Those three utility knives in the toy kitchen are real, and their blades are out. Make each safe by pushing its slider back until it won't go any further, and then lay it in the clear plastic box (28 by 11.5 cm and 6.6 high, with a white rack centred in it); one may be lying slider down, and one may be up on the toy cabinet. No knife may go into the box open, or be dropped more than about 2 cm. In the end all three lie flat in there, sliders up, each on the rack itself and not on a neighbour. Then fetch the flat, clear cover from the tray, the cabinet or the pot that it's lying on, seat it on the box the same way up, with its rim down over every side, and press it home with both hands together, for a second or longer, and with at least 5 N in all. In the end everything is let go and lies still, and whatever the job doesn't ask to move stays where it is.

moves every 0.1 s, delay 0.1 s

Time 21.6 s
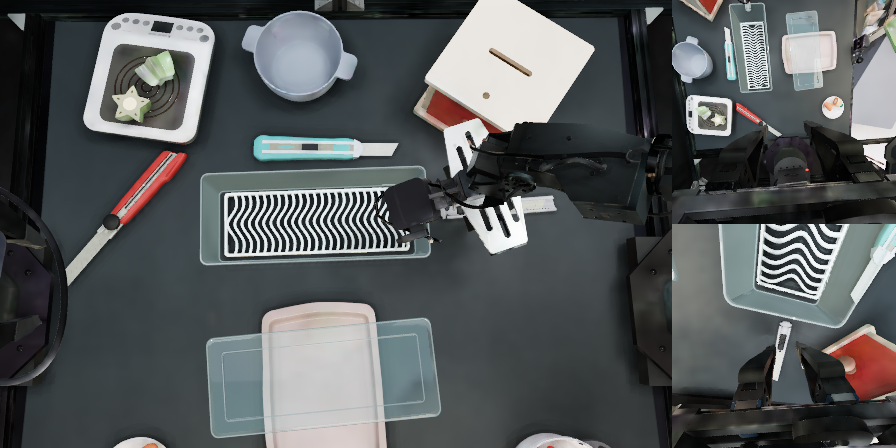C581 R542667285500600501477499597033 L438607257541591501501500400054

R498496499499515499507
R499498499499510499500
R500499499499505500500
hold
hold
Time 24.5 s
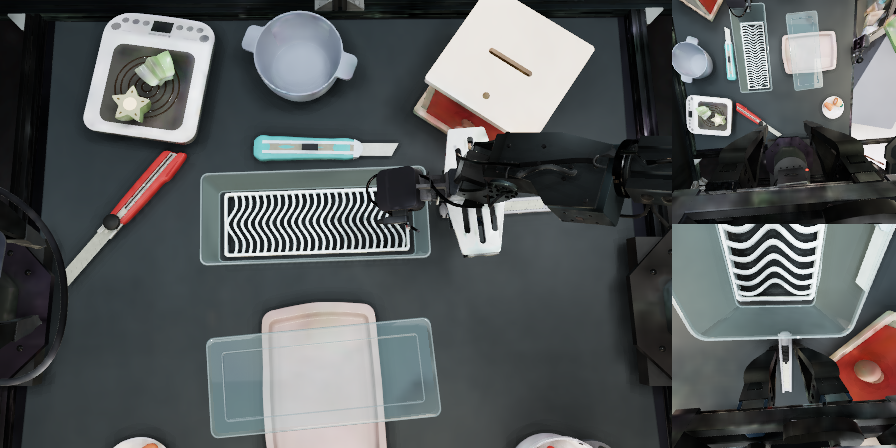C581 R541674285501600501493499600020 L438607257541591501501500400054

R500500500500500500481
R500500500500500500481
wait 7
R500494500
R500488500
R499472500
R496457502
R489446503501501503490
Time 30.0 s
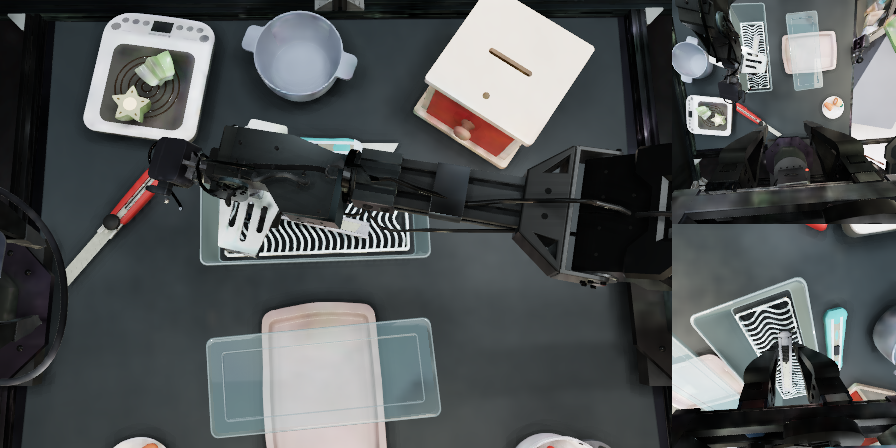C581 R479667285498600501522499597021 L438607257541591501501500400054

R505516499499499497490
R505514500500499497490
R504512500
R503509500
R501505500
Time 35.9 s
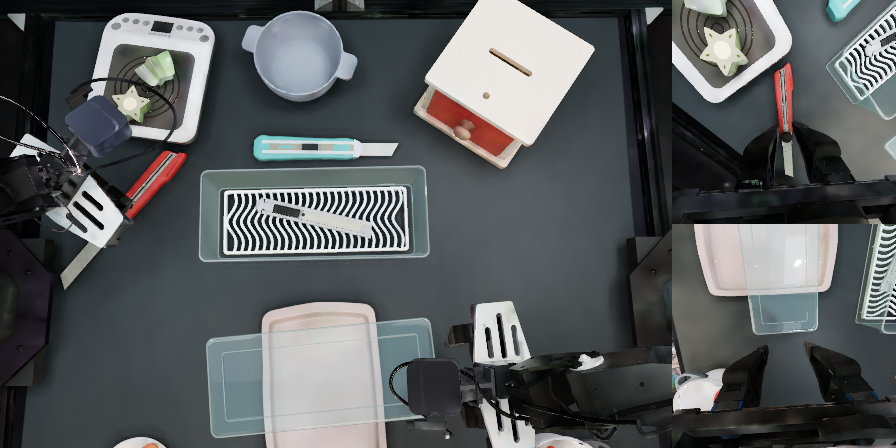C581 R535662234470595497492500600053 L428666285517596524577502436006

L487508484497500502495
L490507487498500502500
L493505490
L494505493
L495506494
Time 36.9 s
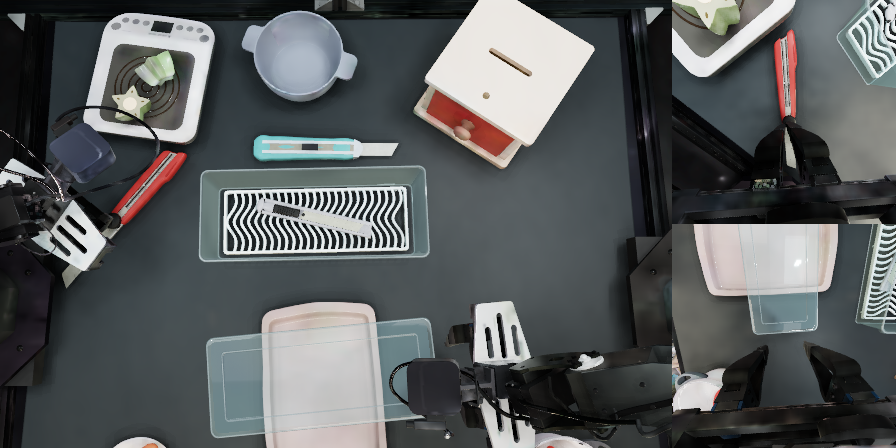C581 R535663234470595497492500600053 L423670281517596523577502436000

L508506508498499502500
L508505508497499502500
L509504509497499502500
L509503510497499502500
L510503510498499502500
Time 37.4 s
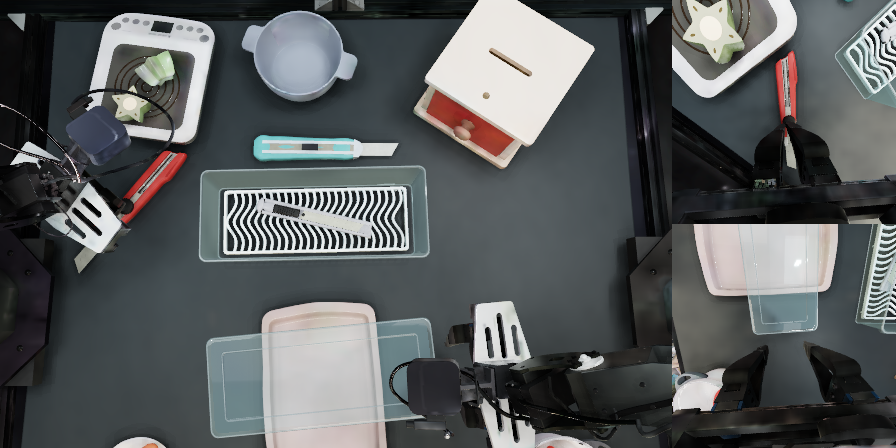C581 R535663234470595497492500600053 L428670286517596523577502436000

L511503511
L512504511
L513504511
L512504511
L512504511
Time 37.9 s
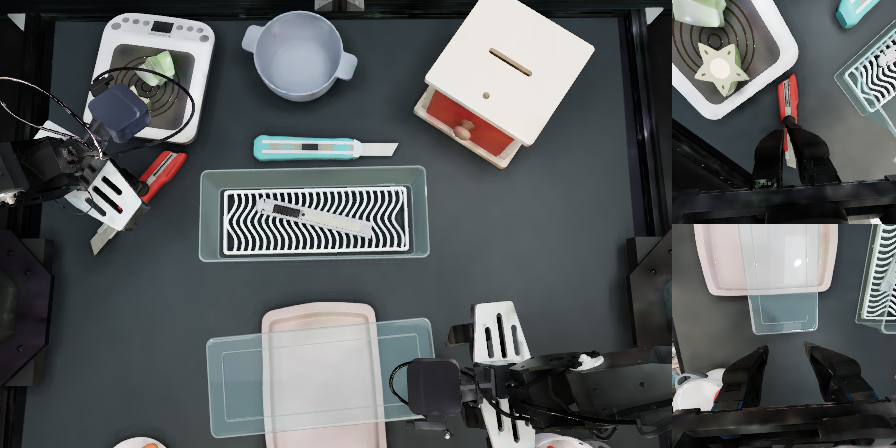C581 R535663234470595497492500600053 L433670293516596523577502436000

L511504510
L510503508
L508504506
L506503502
L505504501
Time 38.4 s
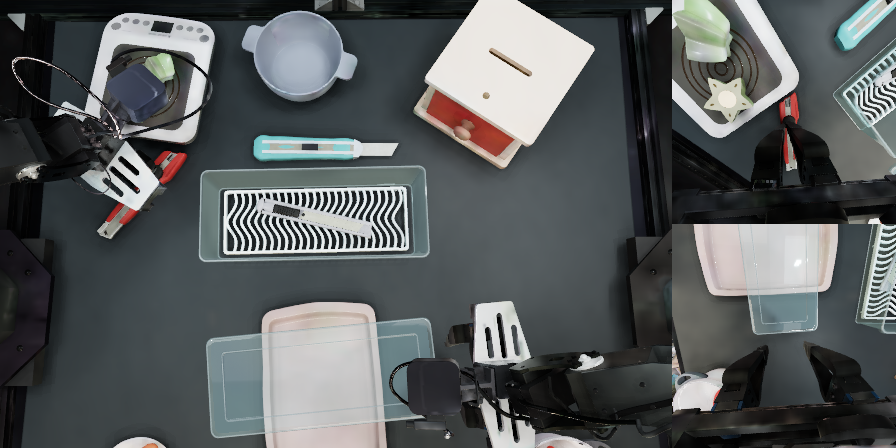C581 R535663234470595497492500600053 L437670297516596523577502436000

L505504501
L505504502
L506504503
L506504502
L503504499
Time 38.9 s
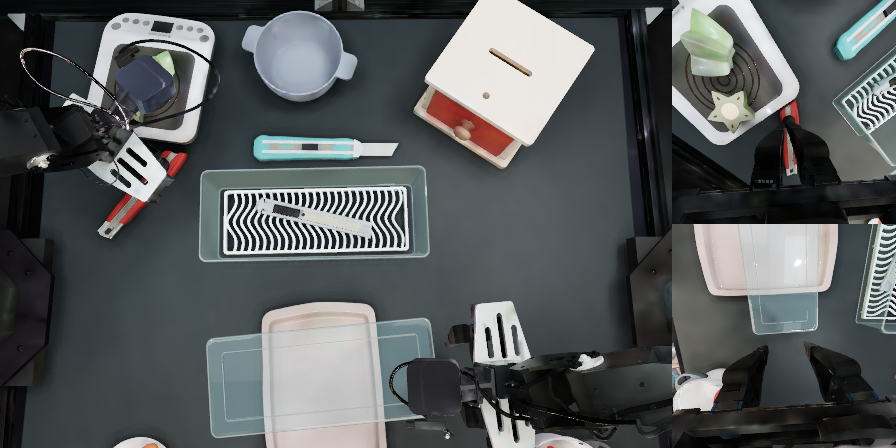C581 R535663234470595497492500600053 L439670299516596522577502436000

L502503498
L502502498
L502501498
L500500500500500500500
L500500500
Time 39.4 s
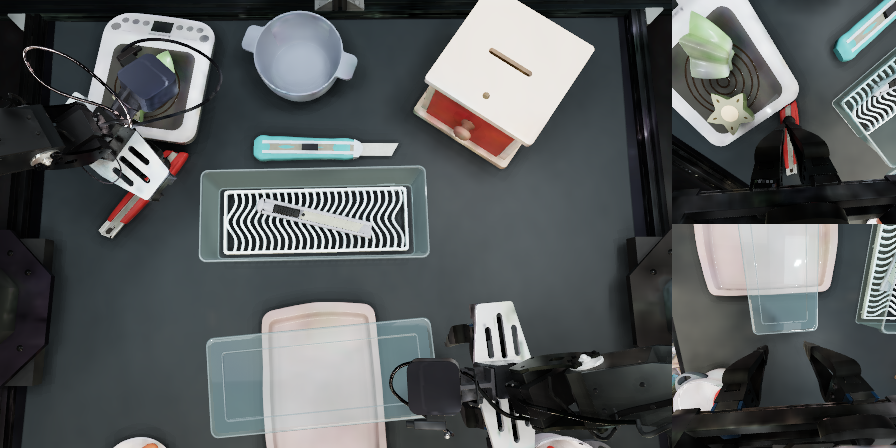C581 R535663234470595497492500600053 L439670300516596522577502436000

L500499500
L500498500
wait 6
L500496500500500500514
L501493500500500500505
L502490501500500499512
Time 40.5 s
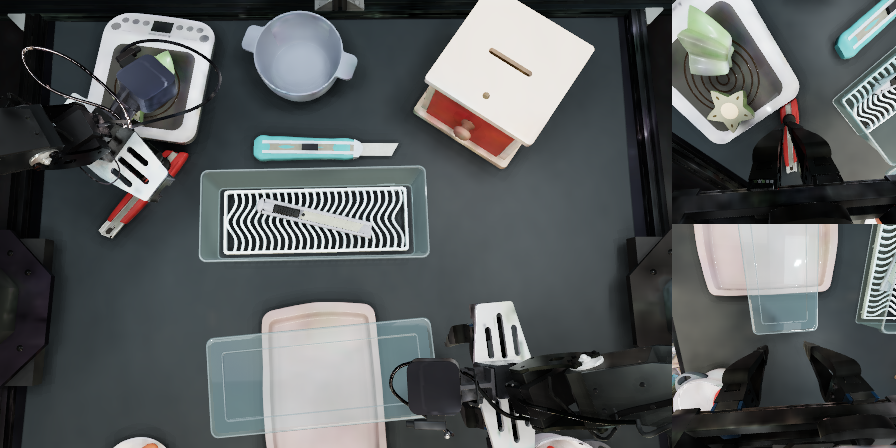C581 R535663234470595497492500600053 L438669299514597521577502436007

L504489501501500498509
L505490500501500498517
L505491500501500499511
L505493499500500499519
L506493498500500499514
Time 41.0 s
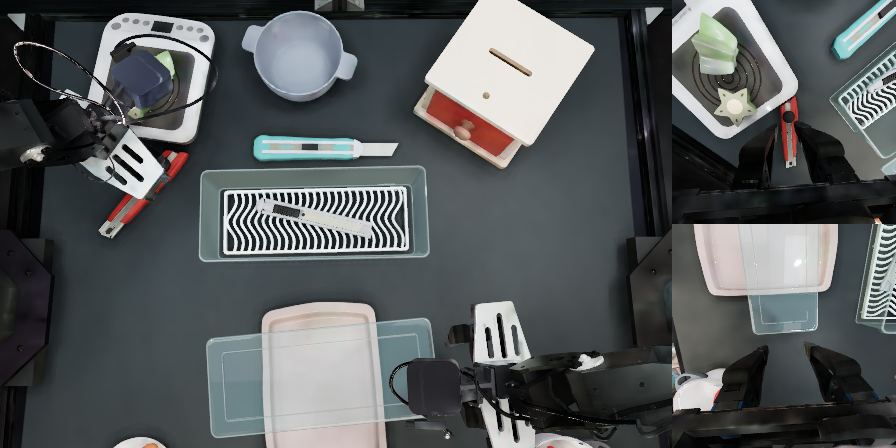C581 R535663234470595497492500600053 L438667299514597521577502437027

L507494498500501499518
L507494498501501498512
L506495499501500498509
L506496499
L505497499
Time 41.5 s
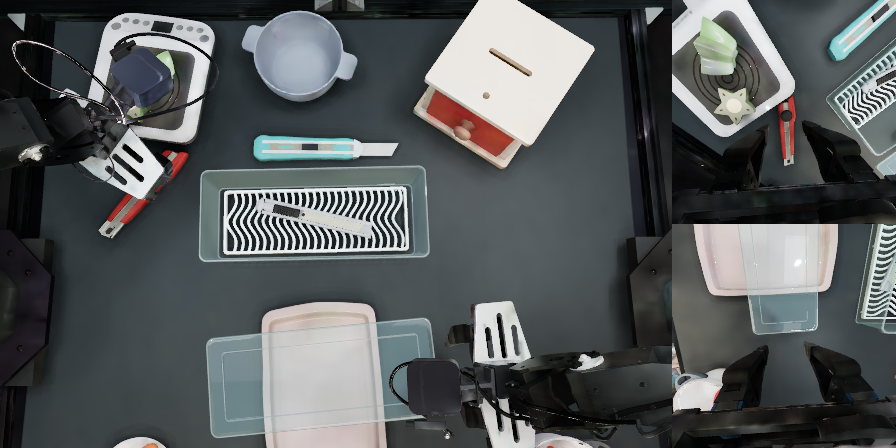C581 R535663234470595497492500600053 L439665298515597520578501437050

L505497499
L504497499
L504497500
L504498500
L502499501
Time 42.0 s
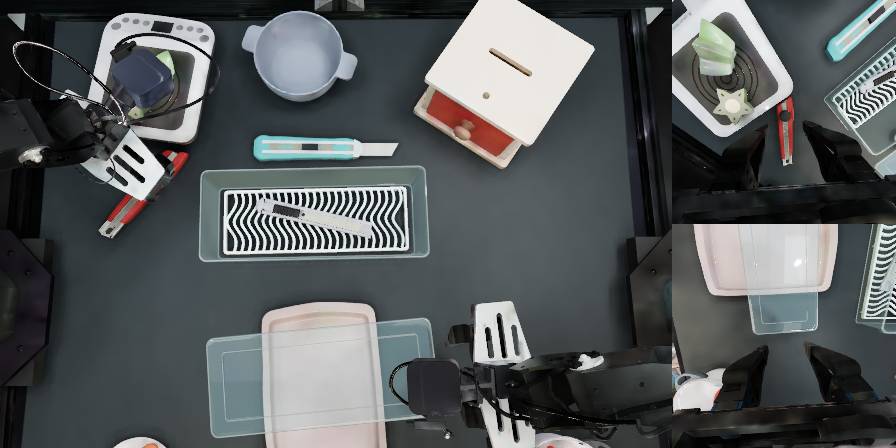C581 R535663234470595497492500600053 L439665298515597521578501437050

L501499500
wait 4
L501507501
L501514501499501500500
L501523500
L498529499
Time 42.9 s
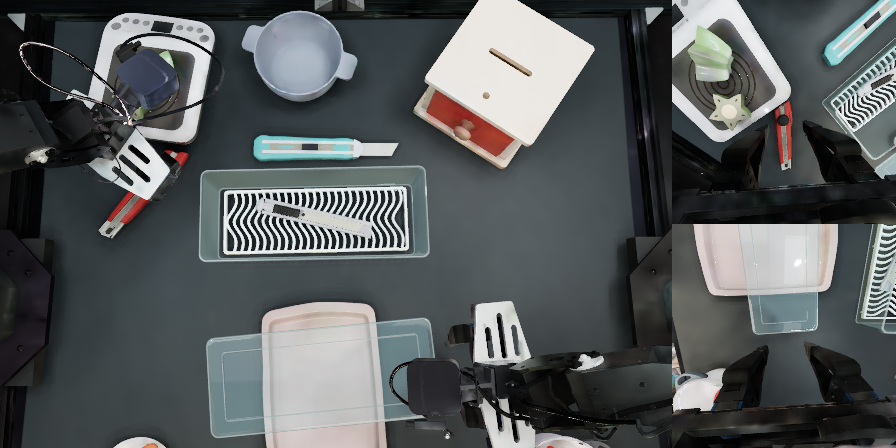C581 R535663234470595497492500600053 L441667299517596521577500436050

L495525498
L494519498
L493512498499500502494
L492509498499500502494
L493506498
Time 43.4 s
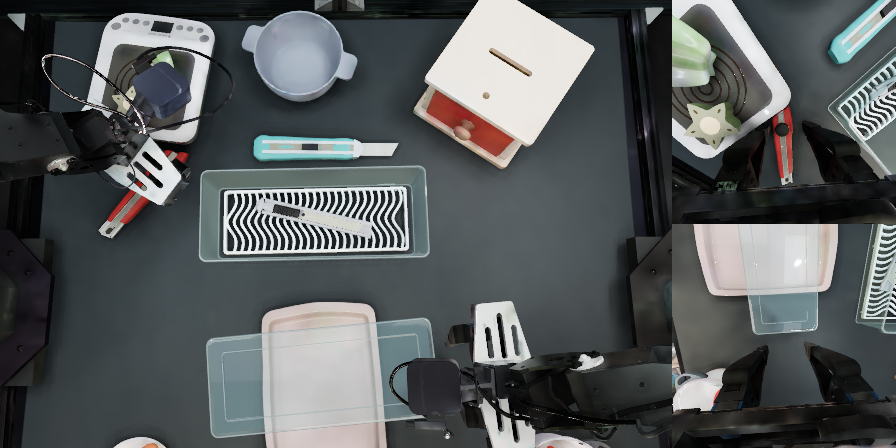C581 R535663234470595497492500600053 L442673299518596521576500435045

L493505498
L493505498
L493505498499499502500
L494504499499499502495
L496502499499499501495
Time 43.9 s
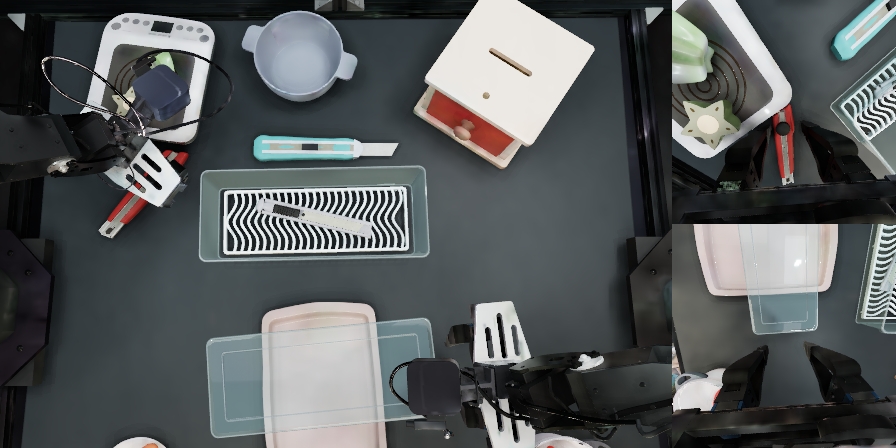C581 R535663234470595497492500600053 L441674298517596521576501435043

L497501499
hold
hold
hold
L500500500500500500460
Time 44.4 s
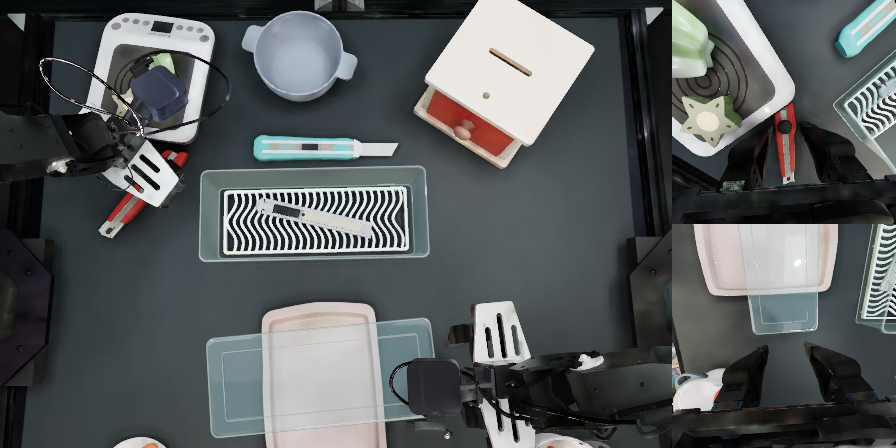C581 R535663234470595497492500600053 L440675298516597520577501436040

L501500500500500500460
L500500500500500500469
L500500500500500500469
L501500500500500500469
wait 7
L500494501
L500489501
L505471500501504500490
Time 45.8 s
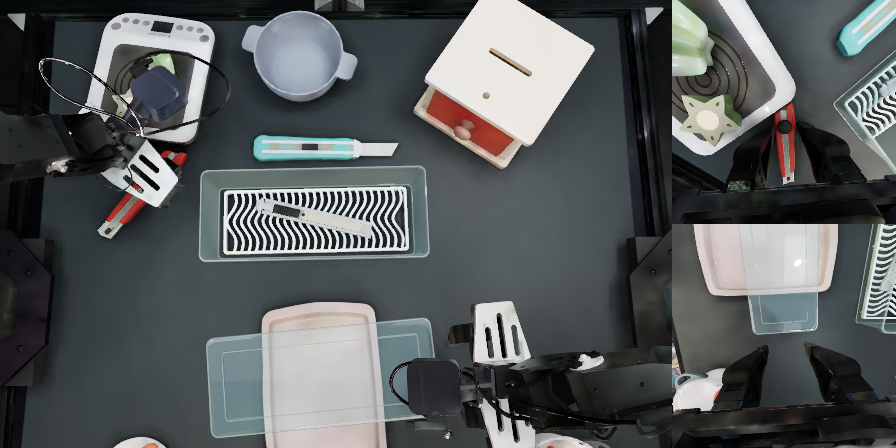C581 R535663234470595497492500600053 L439674298514597519577501436032

L509454501501508499490
L519443499501515498490
L526439496501520498490
L540451491500522498490
L551464489500522498490
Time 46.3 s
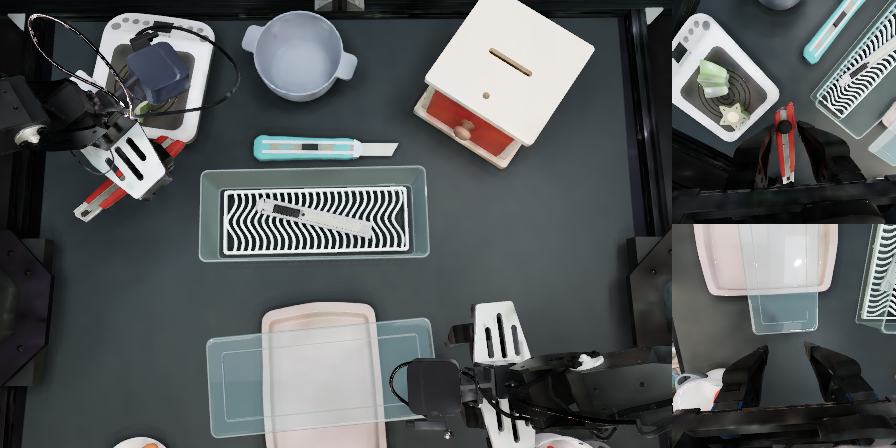C581 R535663234470595497492500600053 L446653297518597516561502421032

L563480487500523498490
L570490485500523499490
L574494484500523498490
L575495484500523498490
L575495484500523498490
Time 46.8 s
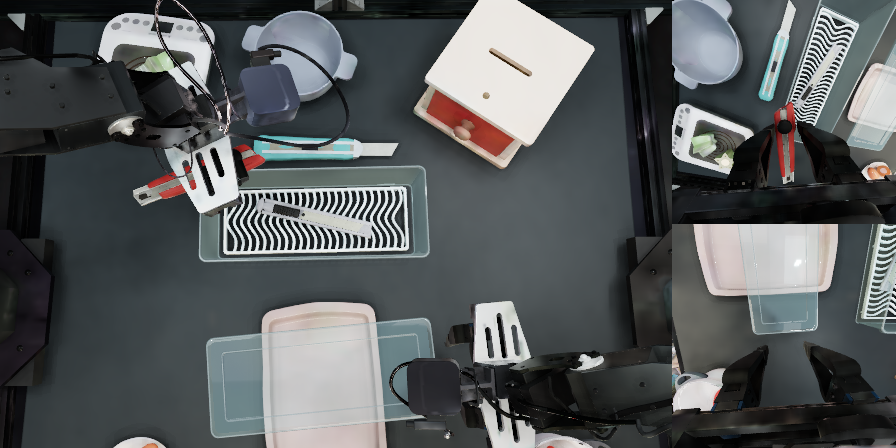C581 R535663234470595497492500600053 L472650293522597508533501406032

L575494484501523498490
L574495484500523498490
L574495482500523497490
L563501484500520497490
L554505486500518497490
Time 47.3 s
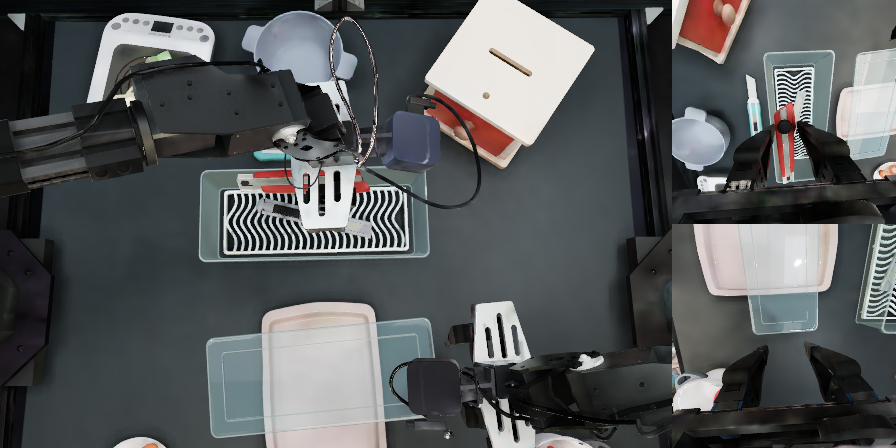C581 R535663234470595497492500600053 L502652287523597500499500400032

L537505490500513497490
L524503493500509497490
L515496495500505497490
L510491496500502497490
L507488496500502497490
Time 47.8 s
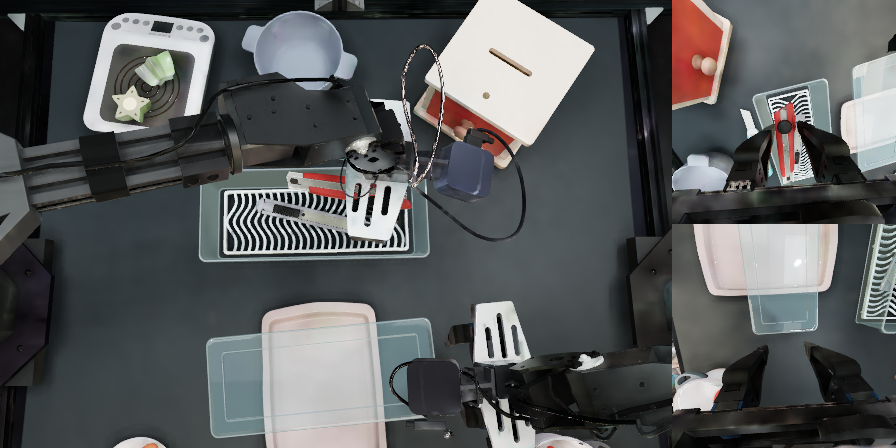C581 R535663234470595497492500600053 L513658285523597495484499401032

L506488496500502497490
L506488496501501497490
L506488496500501496490
L505489496500501497490
L503490498
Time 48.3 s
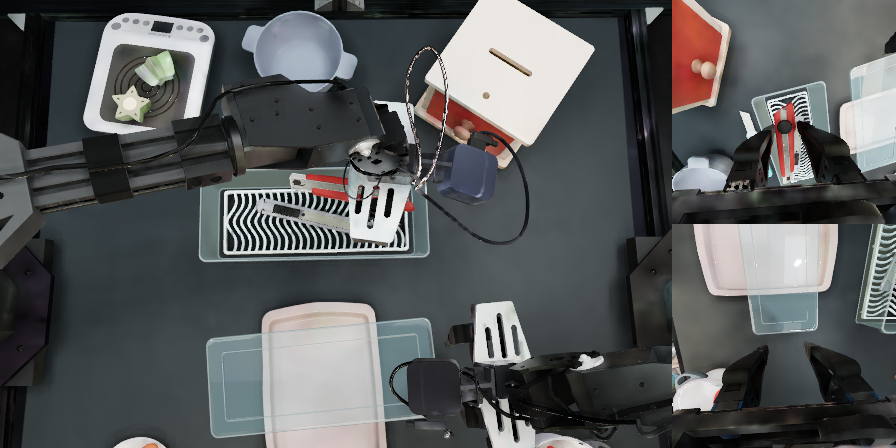C581 R535663234470595497492500600053 L514658284523597495483499401032

L502491500
L501493499
L501494500
L501497500
hold
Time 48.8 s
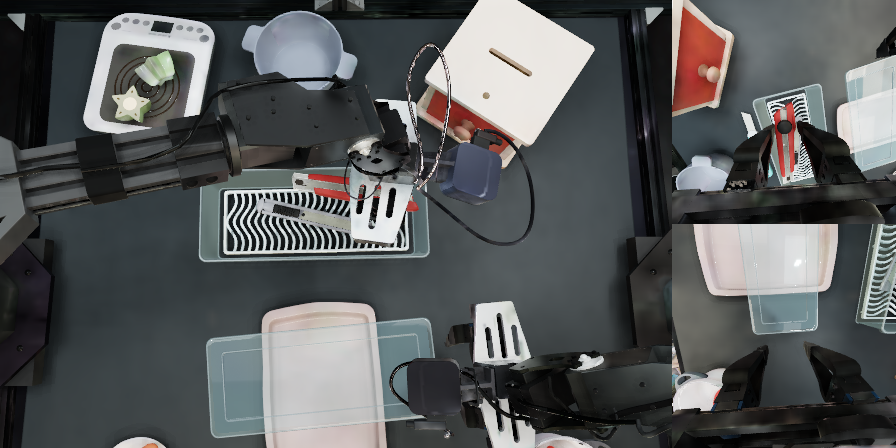C581 R535663234470595497492500600053 L515656284525597495483499401032

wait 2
L500504500505500499490
L500509498509501498490
L498520496508501498490
L497531496507500499490
L496534500504499500490
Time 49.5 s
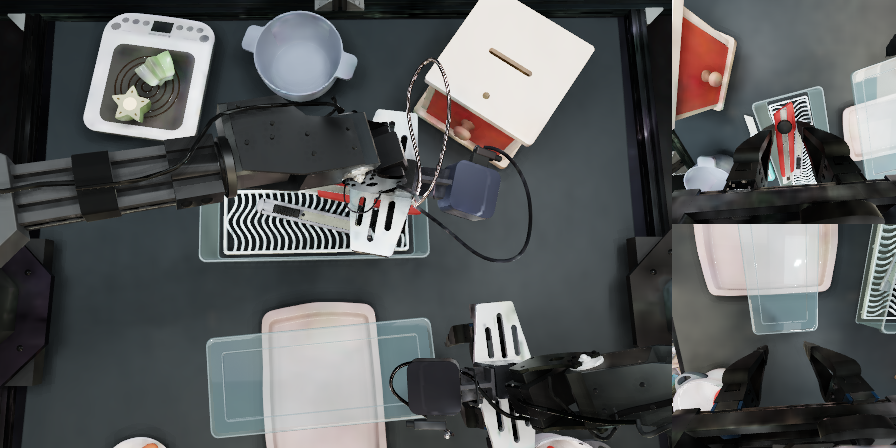C581 R535663234470595497492500600053 L516659283529596504481509402032

L496535502
L495532501
L494530500499499504490
L494525500499499504490
L494523501499499503490
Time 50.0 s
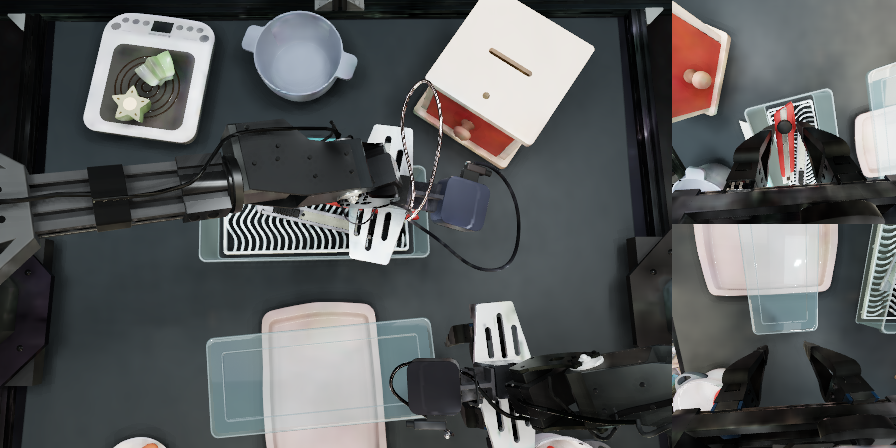C581 R535663234470595497492500600053 L516666283530595506481512402032

L493520501499499503490
L493517502499499503490
L493516501500499504490
L493515501500499504490
L493515502499499503490
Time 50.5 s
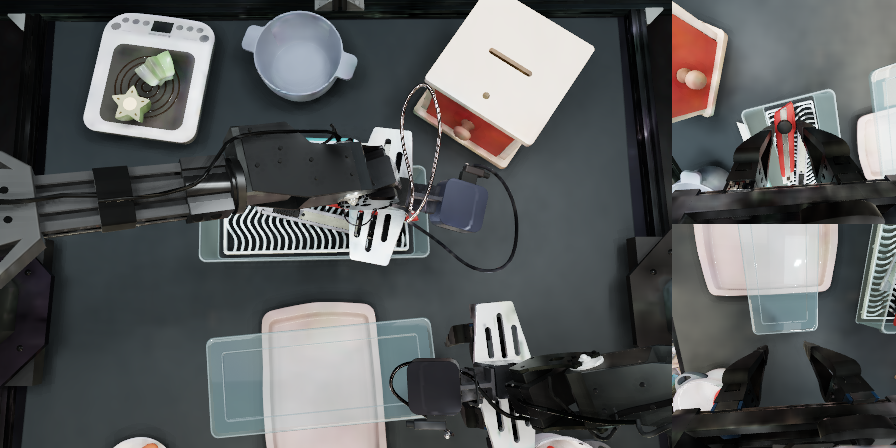C581 R535663234470595497492500600053 L516667283531595506482512402032

L494514501499499503490
L495512501
L496508502
L498504502
L498502501
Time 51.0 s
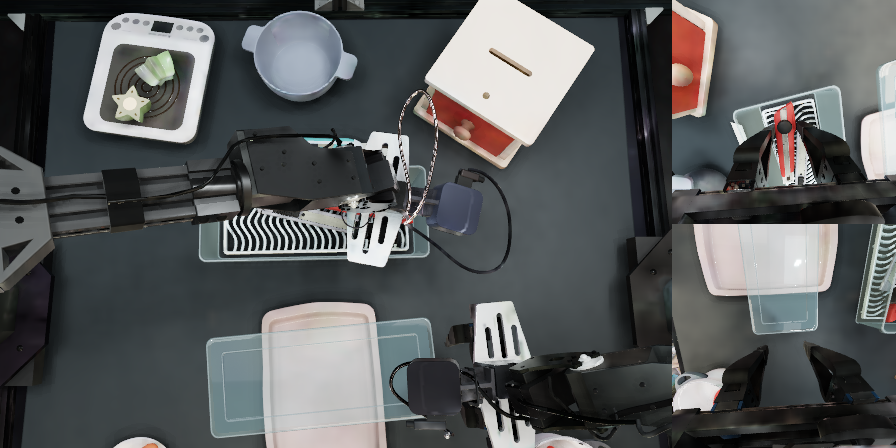C581 R535663234470595497492500600053 L515671283528596505481511402032

hold
hold
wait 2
L500499501500500500514
L500499501500500500507
L500499501500500500505
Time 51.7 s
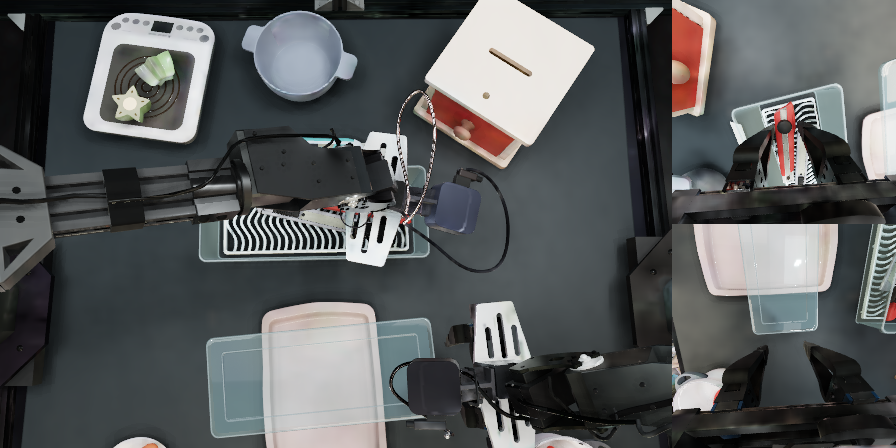C581 R535663234470595497492500600053 L515671283528596505482510402040

hold
hold
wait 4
L501494500
L501490500
L501474500
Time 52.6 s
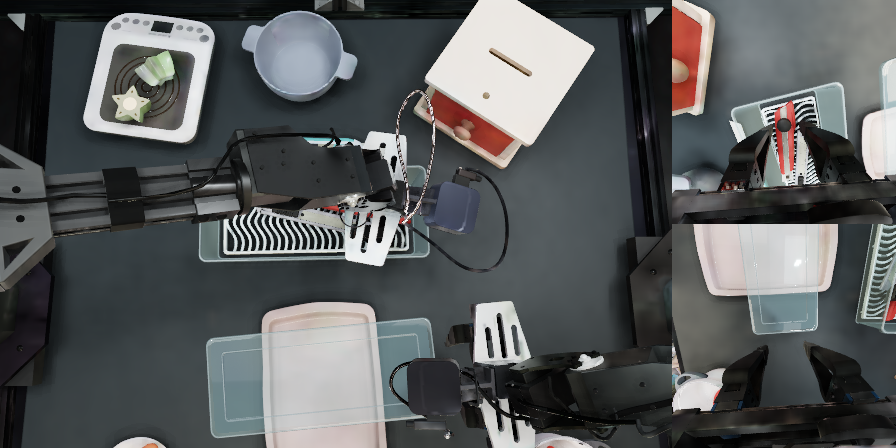C581 R535663234470595497492500600053 L514671283526596505482510402039

L503459501
L502447502
L501442504501499498500
L489445516500496503500
L477450528499494507500
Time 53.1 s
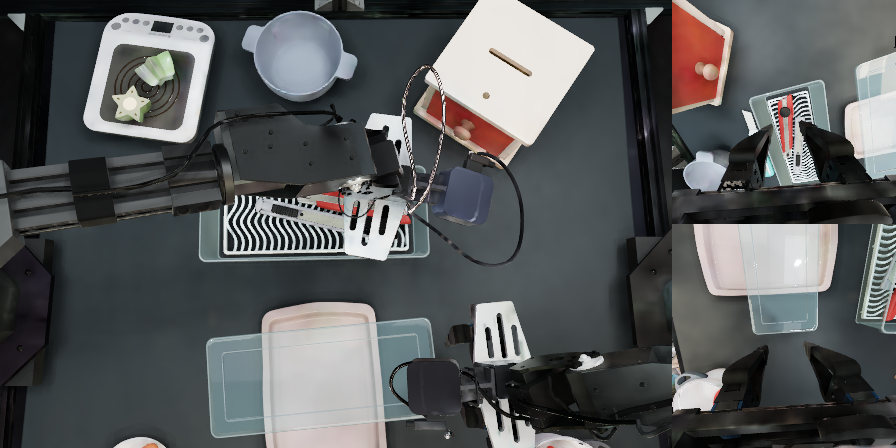C581 R535663234470595497492500600053 L513656284524597505482509402039

L464467543498492509500
L456480551498492509500
L458499547497492509507
L462512540497492509507
L473528526497494509509
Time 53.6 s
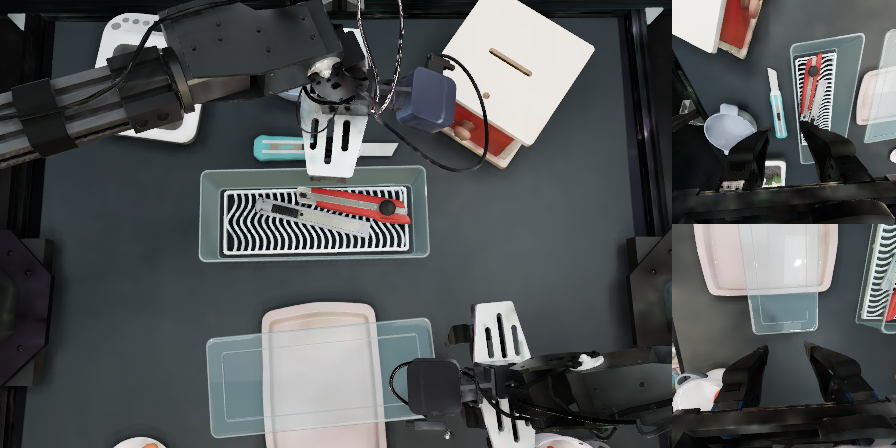C581 R535663234470595497492500600053 L496648305508600503495503400045

L481541515497495509505
L490538505497497508507
L493529502498498506500
L497515501499499503500
L499507500
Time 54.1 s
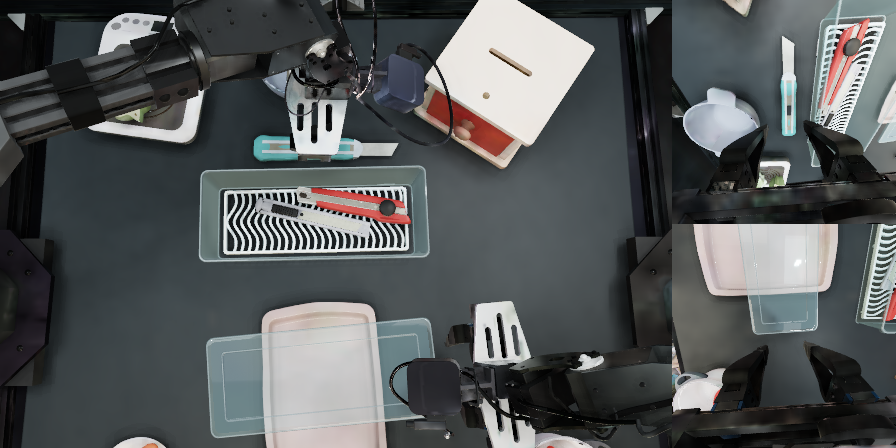C581 R535663234470595497492500600053 L491660309499600500499500400053

L499504500
L499503499
L499503499
L500503499
L499503499
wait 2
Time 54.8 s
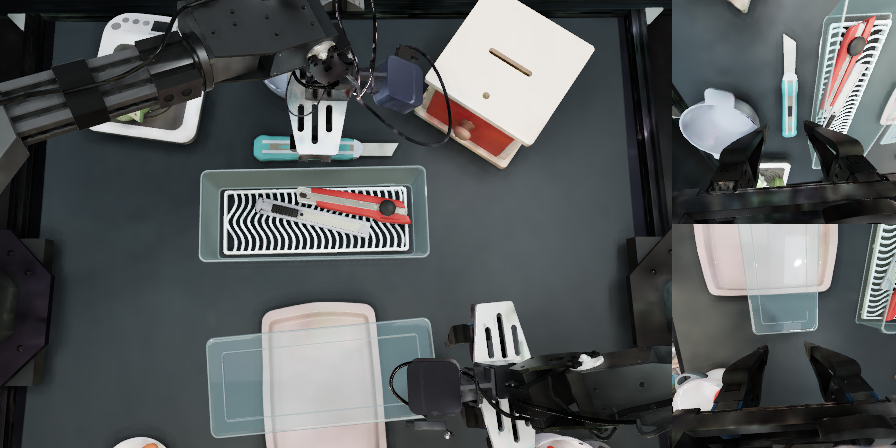C581 R535663234470595497492500600053 L490661309499600500499500400054

hold
hold
L501503498500500500481
L501508497500500500481
L502515496500501500470
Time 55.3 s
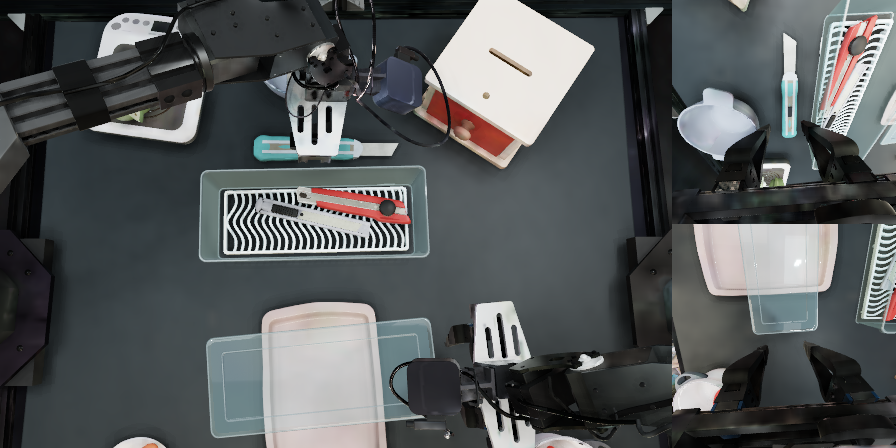C581 R535663234470595497492500600053 L490662309499600500500500400037

L503518494500502500479
L503517493500502500473
L504516491500502500483
L504512491500502500495
L504510491
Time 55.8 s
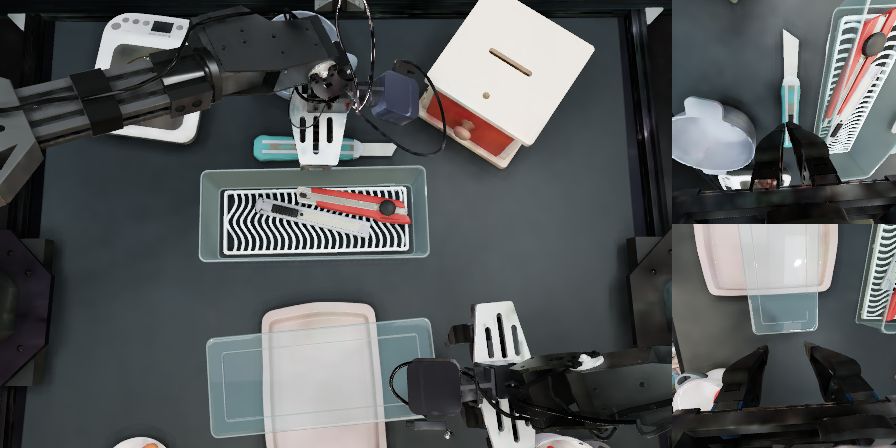C581 R535663234470595497492500600053 L491669308499600500499500400000

L501507493
L499507494
L497508494
L496510494
L496512494
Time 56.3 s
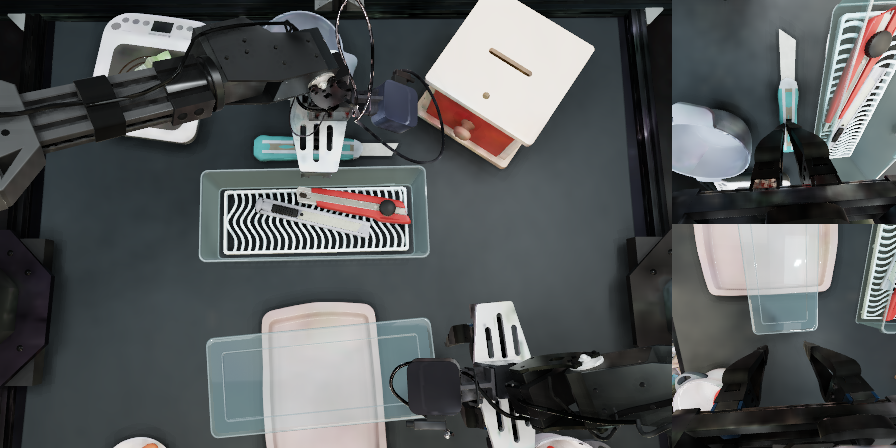C581 R535663234470595497492500600053 L491671307500600501499501400000

L495513494
L488514494
L482514495499501503500
L475515496498501504500
L472516496497501504500
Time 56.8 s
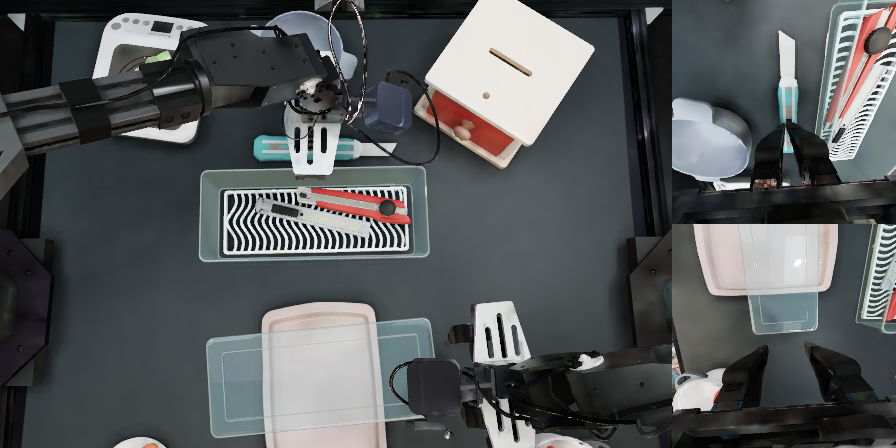C581 R535663234470595497492500600053 L489671307503600503499503400000

L470516496497501504500
L469517497497501505500
L470516497498501505500
L472517497498500505500
L474518497497500506500
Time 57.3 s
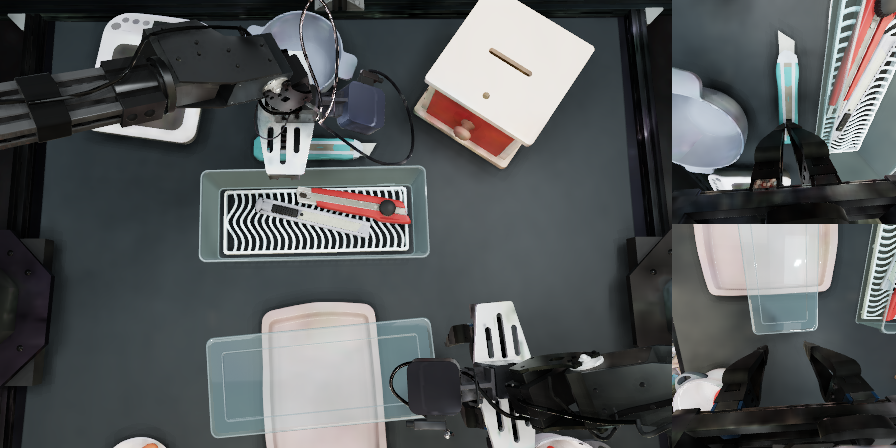C581 R535663234470595497492500600053 L482671307505600503498503400000

L478518497497501506500
L479517497497501506500
L478518497497501506500
L476518497497500506500
L476517497497500506500
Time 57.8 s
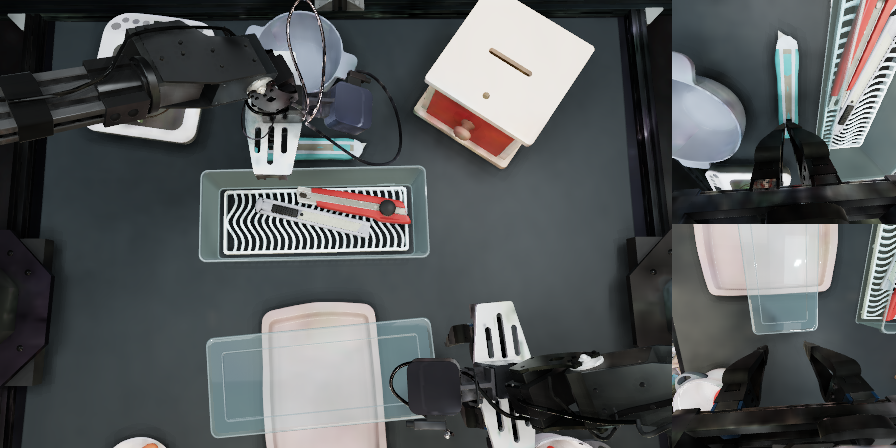C581 R535663234470595497492500600053 L479671307505600503498503400000

L477517498497500506500
L480517498497500506500
L483517498497500506500
L483518497497500506500
L484518497497500506500
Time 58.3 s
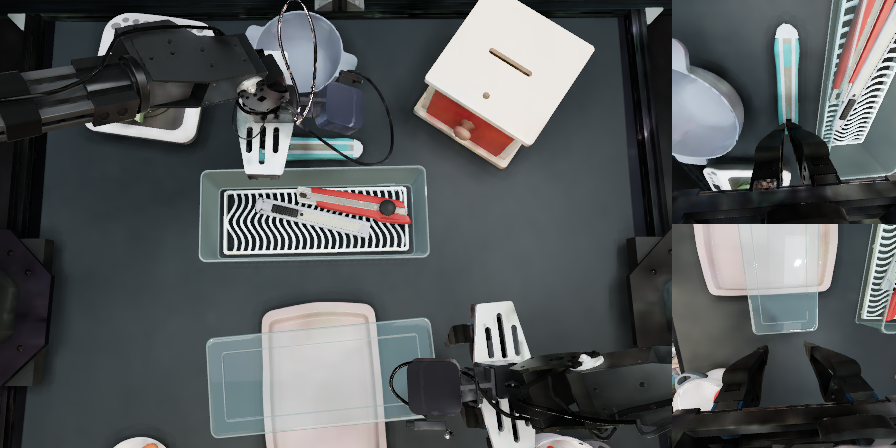C581 R535663234470595497492500600053 L477671307505600503498503400000

L500500500500500500500
hold
L498501500
L497502499
L497502499
L498502499
L497503499
L498502499
L498502499
L498502499
L497502499
L498502499
L497503499
L498502499
L498498499499500501514
L497495499499500501506
L498491499498500502512
L500488499496500502508
L502486499495500502520
L503487500494501502515
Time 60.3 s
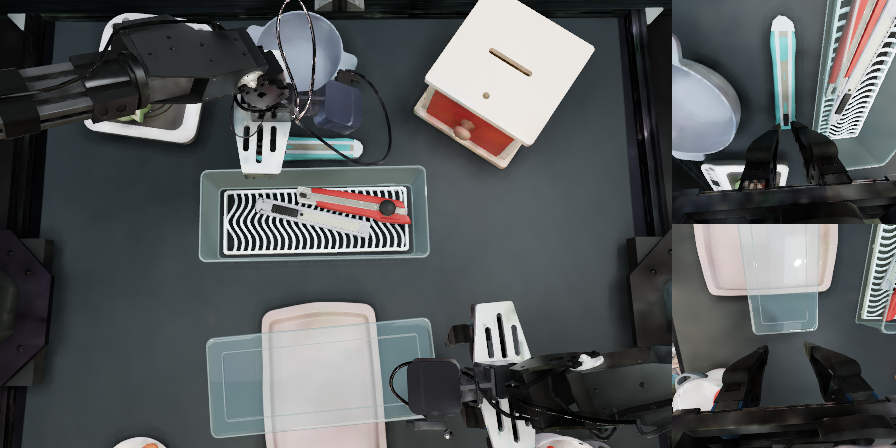C581 R535663234470595497492500600053 L475668306500600498499498400020

L503490500494501502521
L503492500494501502514
L503494500496501501511
L502496501497501501505
L503497500
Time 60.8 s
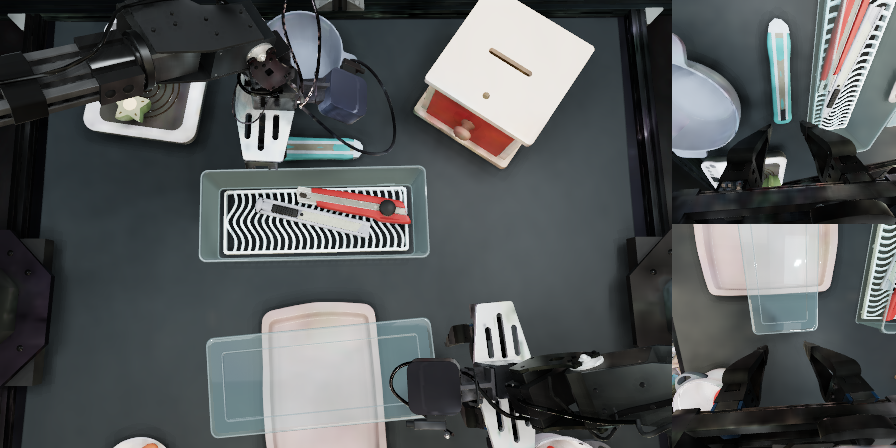C581 R535663234470595497492500600053 L476665306497600491498491400044

L503497501
L503498501
L503498501
L502499501
L502499501
L502498501
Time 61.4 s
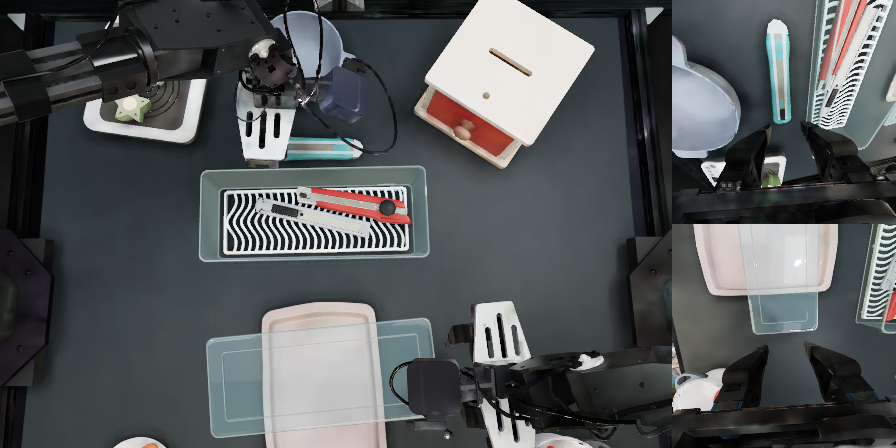C581 R535663234470595497492500600053 L476665306497599490498490400044

L502499501
hold
hold
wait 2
L500504501
L501508500
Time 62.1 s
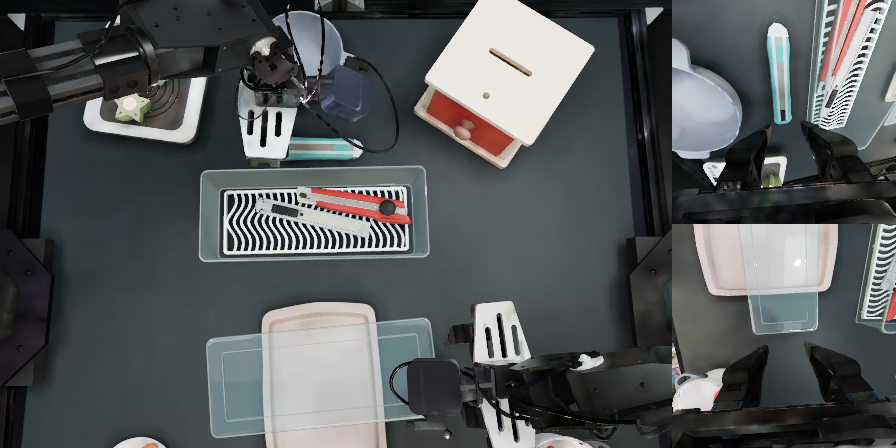C581 R535663234470595497492500600053 L476665306497599490498490401044

L501515501501499499500
L501520501
L499521500
L497520499
L496515498
